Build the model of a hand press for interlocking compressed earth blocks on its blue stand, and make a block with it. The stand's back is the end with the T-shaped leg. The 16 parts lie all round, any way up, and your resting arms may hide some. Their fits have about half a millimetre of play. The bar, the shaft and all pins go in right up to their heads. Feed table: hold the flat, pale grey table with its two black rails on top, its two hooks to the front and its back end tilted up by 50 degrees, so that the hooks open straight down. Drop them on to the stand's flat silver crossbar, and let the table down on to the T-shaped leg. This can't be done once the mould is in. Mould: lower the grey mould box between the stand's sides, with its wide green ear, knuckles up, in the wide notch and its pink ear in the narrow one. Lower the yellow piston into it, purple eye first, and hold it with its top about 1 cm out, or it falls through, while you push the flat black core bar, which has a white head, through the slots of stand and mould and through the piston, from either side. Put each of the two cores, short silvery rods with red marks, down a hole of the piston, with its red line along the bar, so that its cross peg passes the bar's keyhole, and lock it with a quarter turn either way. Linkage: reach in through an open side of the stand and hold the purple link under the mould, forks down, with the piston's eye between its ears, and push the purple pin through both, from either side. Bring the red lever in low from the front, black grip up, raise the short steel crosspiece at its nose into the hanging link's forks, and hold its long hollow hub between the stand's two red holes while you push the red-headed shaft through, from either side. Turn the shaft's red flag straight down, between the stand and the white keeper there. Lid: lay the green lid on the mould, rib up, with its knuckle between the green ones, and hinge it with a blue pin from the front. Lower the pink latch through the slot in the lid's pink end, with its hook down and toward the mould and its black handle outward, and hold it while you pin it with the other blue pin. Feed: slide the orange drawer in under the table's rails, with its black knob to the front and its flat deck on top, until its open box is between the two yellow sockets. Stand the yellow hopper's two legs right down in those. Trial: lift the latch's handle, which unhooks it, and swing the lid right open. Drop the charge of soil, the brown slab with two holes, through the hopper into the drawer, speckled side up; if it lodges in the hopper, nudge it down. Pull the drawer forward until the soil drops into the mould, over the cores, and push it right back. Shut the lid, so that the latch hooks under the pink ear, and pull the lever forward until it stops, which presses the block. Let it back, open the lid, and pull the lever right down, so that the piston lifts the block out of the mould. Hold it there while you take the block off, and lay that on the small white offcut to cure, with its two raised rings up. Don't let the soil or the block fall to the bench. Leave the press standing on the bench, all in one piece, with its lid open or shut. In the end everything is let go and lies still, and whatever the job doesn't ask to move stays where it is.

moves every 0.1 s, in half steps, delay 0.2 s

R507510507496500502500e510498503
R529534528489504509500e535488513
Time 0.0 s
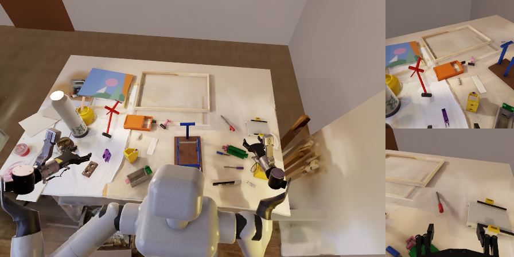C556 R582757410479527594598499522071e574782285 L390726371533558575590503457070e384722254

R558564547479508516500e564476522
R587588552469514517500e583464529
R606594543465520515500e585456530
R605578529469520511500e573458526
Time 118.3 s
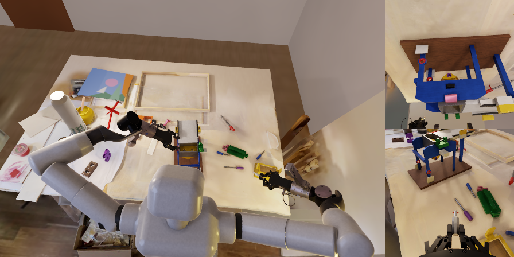C556 R585757359423540550554500584011e611677275 L490741393573568503498498600048e382686338

R500496500
hold
hold
hold
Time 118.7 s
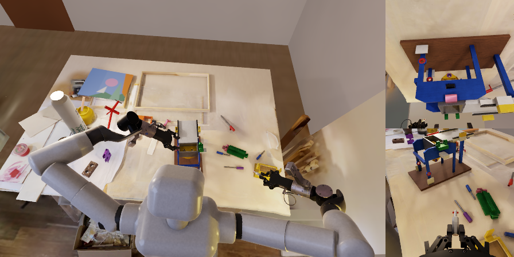C556 R585756359423540550554500584011e610677273 L490741393573568503498498600048e382686338

L490488517500494500500e498502498
L470468545498484500500e494508497
L465460553498482500500e491510495
L481476532500490498500e496506498
L495494509
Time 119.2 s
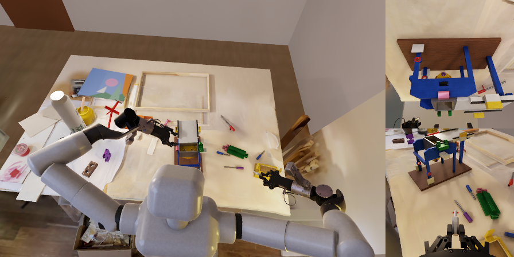C556 R585756359423540550554500584011e610677273 L486737398572569507491499600048e382687337

hold
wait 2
R496500502e502504500
R490500503502498504490e506512497
R480502506505494506490e512524495
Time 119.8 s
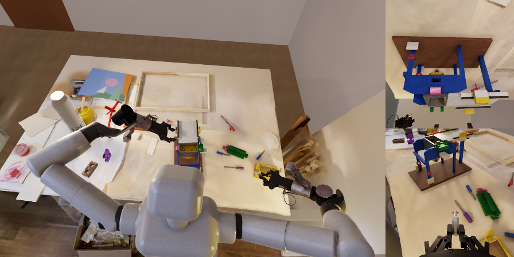C556 R585756359423540550554500584011e610678272 L484735400573568509488499599048e381688337

R469502509509490507490e518536494
R459500514511488509490e522546494
R447498517513484511490e526558498
R434494522515480513490e528566503
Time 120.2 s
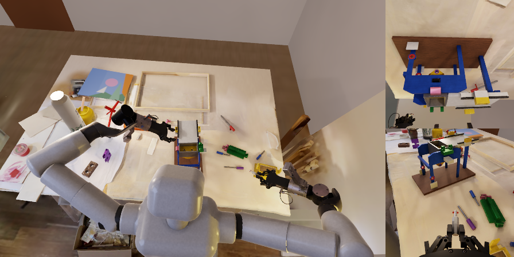C556 R581756360419535547550498587011e613683272 L484735400573568509488499599048e381688337

R422488525519476512490e529574513
R410482524521472510490e528578524
R400476525523466508490e526578538
R392470526527462506490e523578556
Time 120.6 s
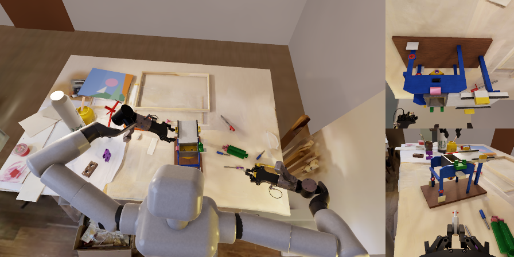C556 R567756364410524538537492593011e618696274 L484735400573568509488499599048e381688337

R386466522528458501490e519572573
R381460517532456497490e514560585
R376456509535452493490e507544598
R378458503537452487490e498528609
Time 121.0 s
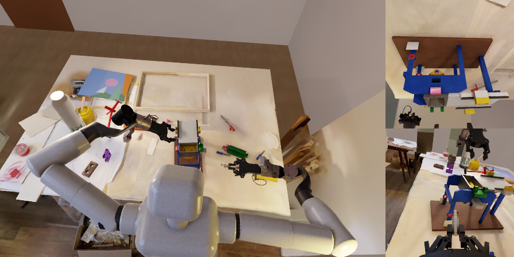C556 R545751368403517515511476596011e623710286 L485736400573568509488499599048e381688337

R383460497540450480490e488506616
R391464490544452474490e480482616
R400470487545454468490e470460613
R412476486547456462490e461438606
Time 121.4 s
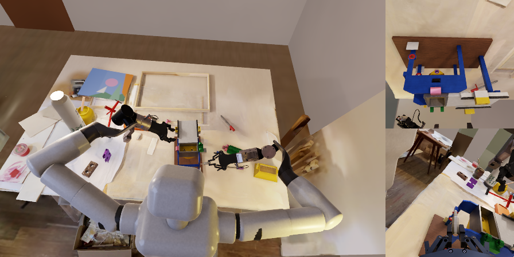C556 R524745368404526491480456588011e622716304 L485736400573568509488499599048e381688337

R425484489550458457490e453420597
R439492493552462455490e443406580
R454496502552466453490e437396562
R467498511554470453490e432388542
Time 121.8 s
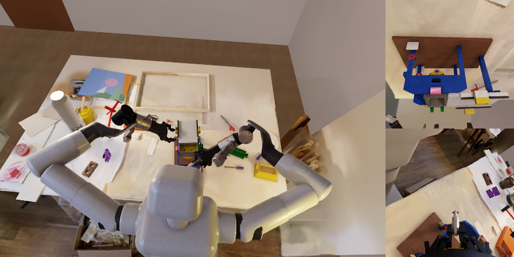C556 R505742366423559476439442554011e614702326 L485736400573568509488499599048e381688337

R480496520554474451490e428386525
R490494527552480451490e426388507
R501490534552484453490e427394491
R507484537550486457490e430404476
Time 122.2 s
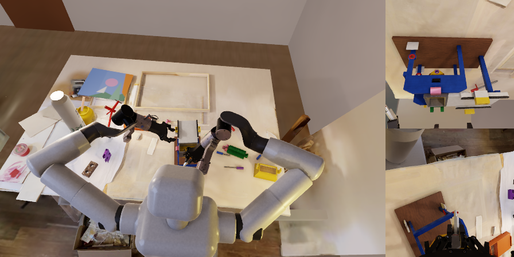C556 R500742369452587490413455520011e600682335 L484736400573568509488499599048e381688337

R512478539545488460490e431414470
R514476541541492464490e435426466
R516474539537494468490e442438463
R515472533532496473490e451450464
